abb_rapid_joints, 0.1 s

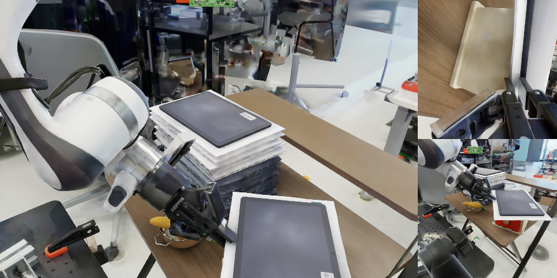R joints 48 25 -44 -141 -99 146 -116, 512 -101 119, 46 -69 -57, 40 -41 82, 13. Camera 240 -432 572, 50 70 -51, 81 -58 0
MoveAbsJ [47.6,25.1,-43.9,-140.9,-99.4,146.3,-115.8], vmax, fine, tool0;
g_MoveTo 13.1;

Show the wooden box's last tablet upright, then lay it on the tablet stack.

MoveAbsJ [47.3,25.7,-43.8,-140.5,-101.6,147.1,-114.7], vmax, fine, tool0;
g_MoveTo 13.4;
